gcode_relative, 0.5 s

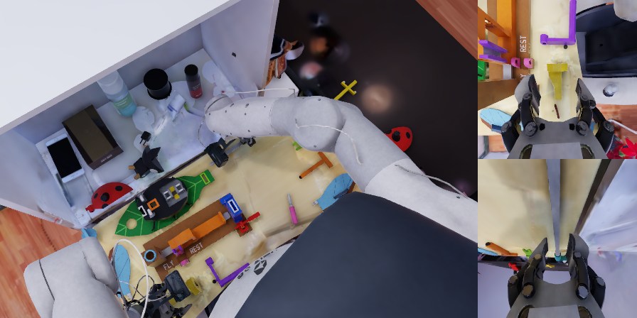R 470 -228 12, -1 -28 -96, 100 3 -2, 35. L 192 181 47, 0 -64 -77, -100 -1 0, 71. Camera 131 39 1150, 25 -17 -95, -57 -82 0

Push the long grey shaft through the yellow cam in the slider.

T1 G91 G1 X-0.1 Y-3.5 Z-10.2 A0.0 B0.0 C0.0 S35.9
T2 G91 G1 X0.0 Y0.0 Z0.0 A0.0 B0.0 C0.0 S72.4
